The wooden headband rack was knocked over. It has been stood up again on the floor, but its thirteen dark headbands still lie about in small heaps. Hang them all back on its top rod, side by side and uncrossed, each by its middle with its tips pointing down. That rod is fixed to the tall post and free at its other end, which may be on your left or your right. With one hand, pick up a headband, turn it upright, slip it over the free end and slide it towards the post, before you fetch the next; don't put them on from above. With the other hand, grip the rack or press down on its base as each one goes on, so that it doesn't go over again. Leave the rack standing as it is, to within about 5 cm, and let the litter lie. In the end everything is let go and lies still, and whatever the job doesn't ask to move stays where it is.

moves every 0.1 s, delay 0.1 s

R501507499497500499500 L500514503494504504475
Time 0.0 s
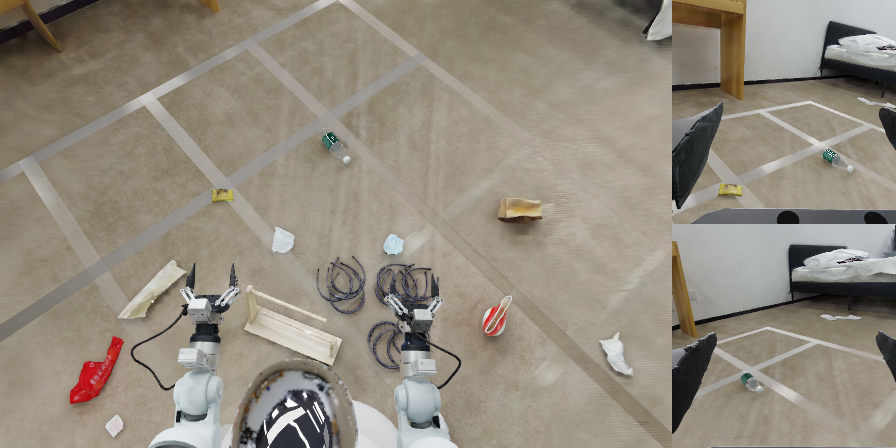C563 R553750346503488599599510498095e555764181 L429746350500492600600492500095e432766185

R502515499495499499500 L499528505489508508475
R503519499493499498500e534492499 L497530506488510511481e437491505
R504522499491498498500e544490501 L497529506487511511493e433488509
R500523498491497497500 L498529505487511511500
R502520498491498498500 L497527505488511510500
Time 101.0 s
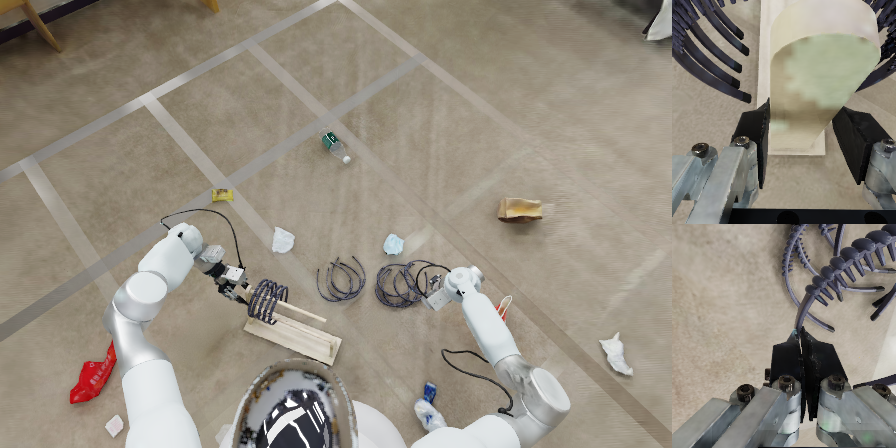C563 R590852365496596527441476577002e612744265 L440838352555576465463484408038e398721310

R477487485501506508499
R475489483501505509499
R470488482501506511499
R473489481500507510499
R471489481500507511499
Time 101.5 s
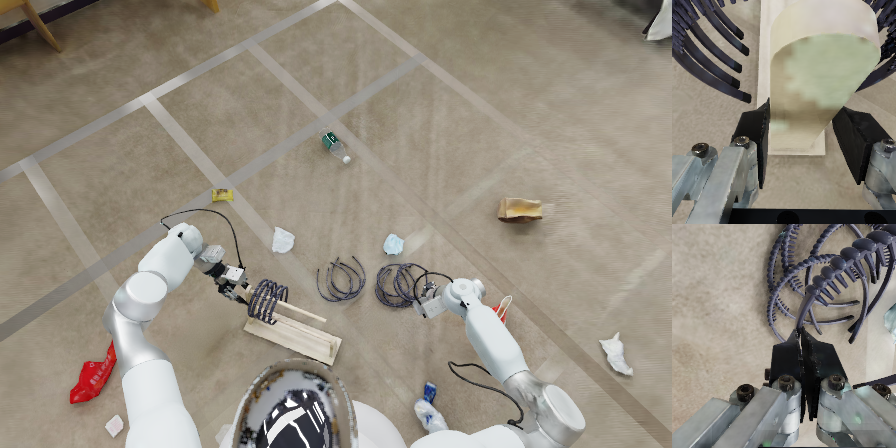C563 R578846357483594530456466583003e617742256 L440838352555576465463484408038e398721310

R470488480500507512499
R474490481499506510499
R473488482499506510499
R471487481499507512499
R474488481499507511499
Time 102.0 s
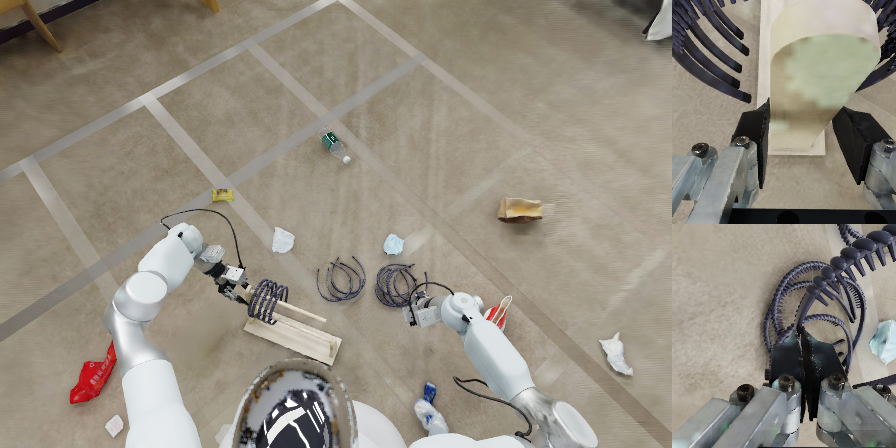C563 R563841348469589533476459588003e620740248 L440838352555576465463484408038e398721310

R475489481498506510499
R471487480498506511499
R473487481498506511499
R474487480498506511499e502500483
R473486481497506512499e501500482
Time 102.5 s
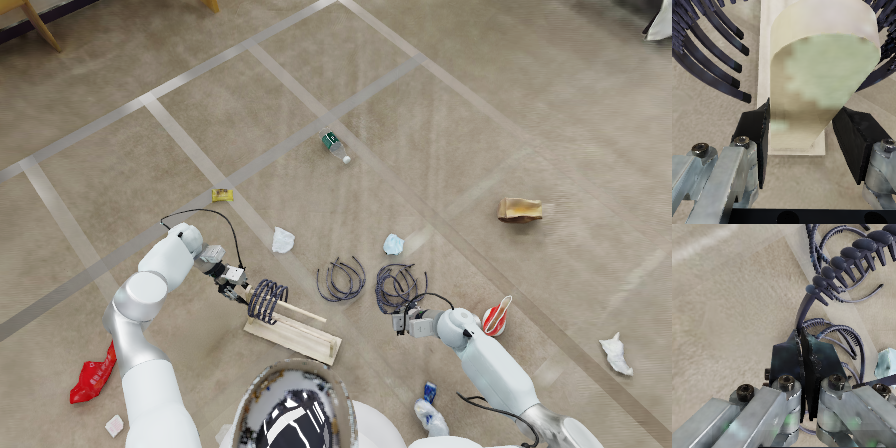C563 R550834339456583535495459591003e622738240 L440838352555576465463484408038e398721310

R473487481497505511499
R475487482497505511499
R473486479496506512499
R475487480497505511499
R474487480496504511499
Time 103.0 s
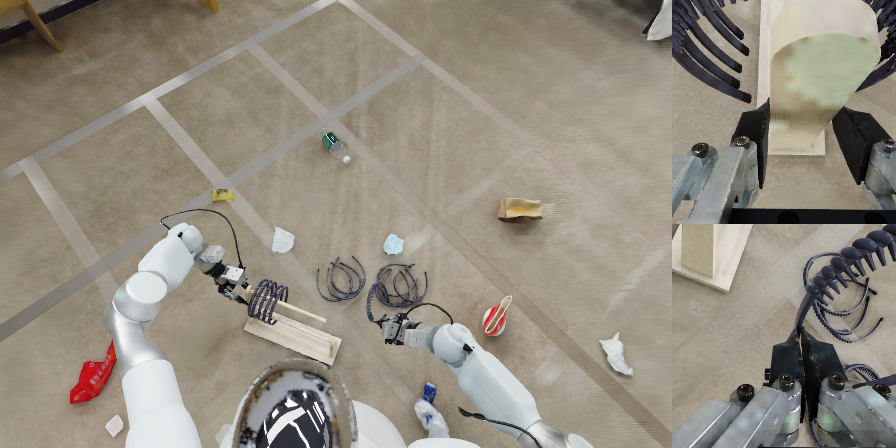C563 R536828331443574537513464592003e622738233 L440838352555576465463484408038e398721310

R473487480495505512499
R475488482496505511499
R474488480496504511499
R471487479495504513499
R474489481495503512499
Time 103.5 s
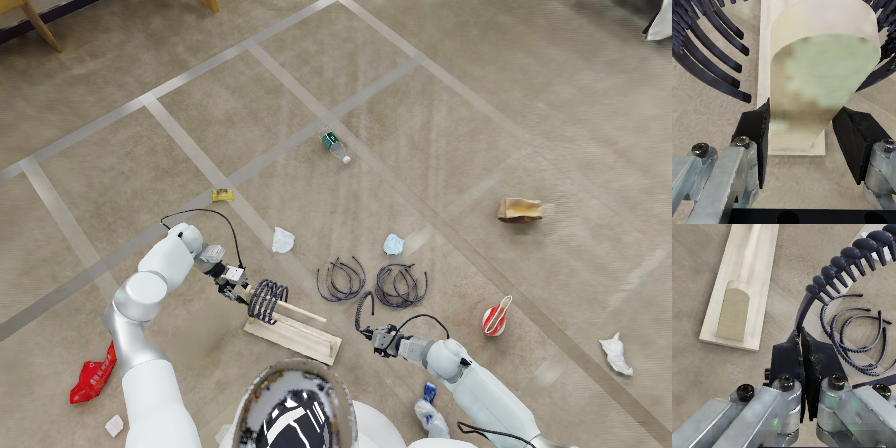C563 R523821321432563537528475593003e622737227 L440838352555576465463484408038e398721310

R474490481495503512499
R471489481494504514499
R475491483495503512499
R475493485495502512499
R470493485494502515499e485520486
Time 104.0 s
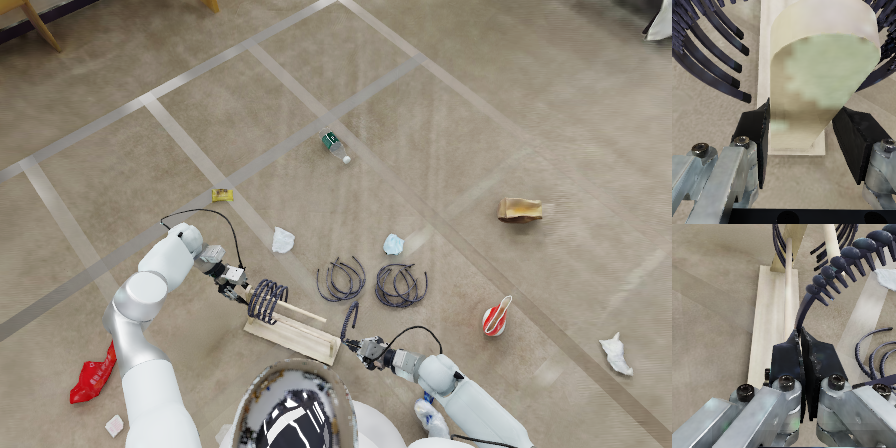C563 R510816313422550537537490592003e619741222 L440838352555576465463484408038e398721310

R479497489496502510499e488516489
R483503498498501504499
R479504505500500503499
R477511503
R483519501
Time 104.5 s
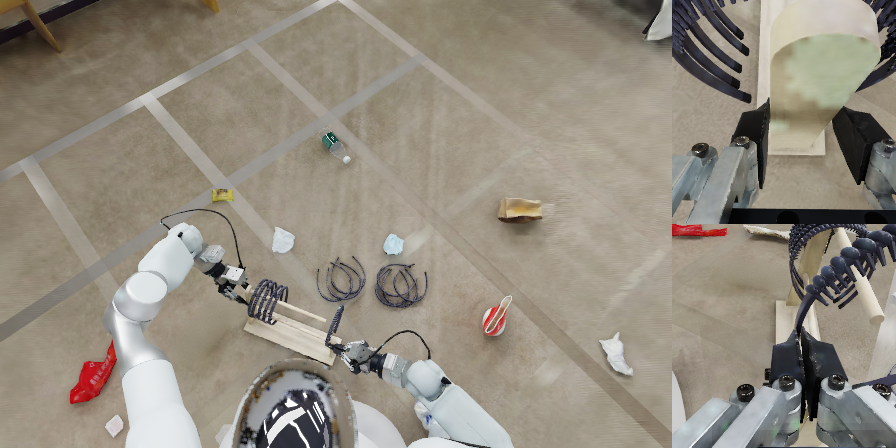C563 R498816311416541536539499592003e613749220 L440838352555576465463484408038e398721310

R488524502
R491525503
R491526505502500499499
R490526507504500498499
R486523511507500496499
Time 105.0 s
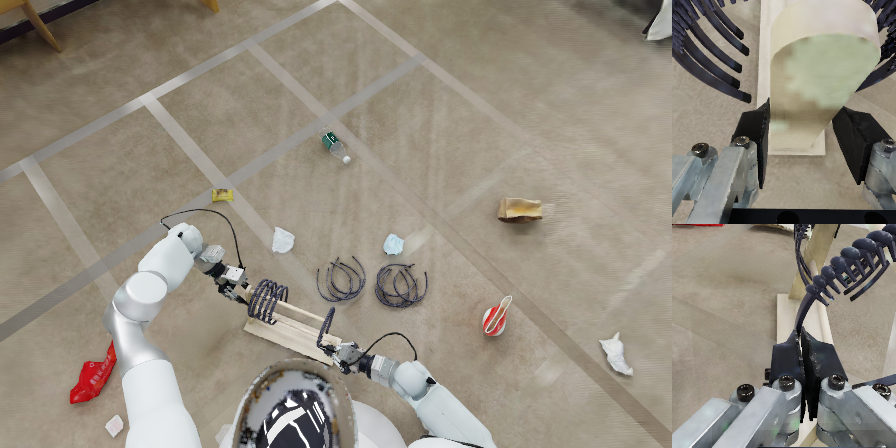C563 R492827313416541537539496592002e605758222 L440838352555576465463484408038e398721310

R483522513510500494499
R474514514508500496499
R468509514505500497499
R473504512504500498499
R472502511
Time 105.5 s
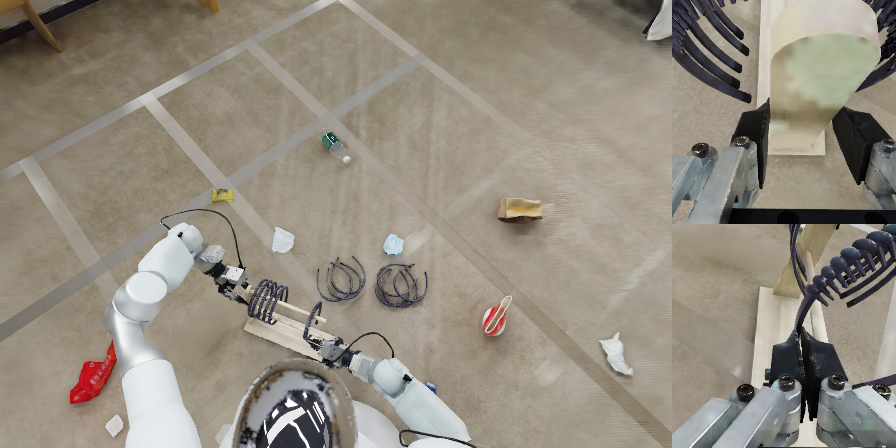C563 R481835320420542542538481591003e596767226 L440838352555576465463484408038e398721310

R469503512
R466499513501500500499
R478500509
R482501506
R483503506
